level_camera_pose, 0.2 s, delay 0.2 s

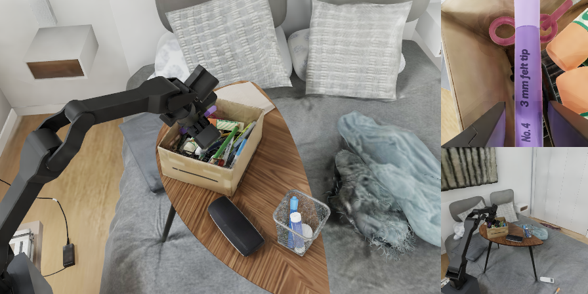R -79 708 762, 9 78 62, 66 41 -63, 26. Camera 799, -1 73 68, 100 1 0
R480677441509578562566541437026

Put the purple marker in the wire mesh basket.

R480678441509578562566541437027
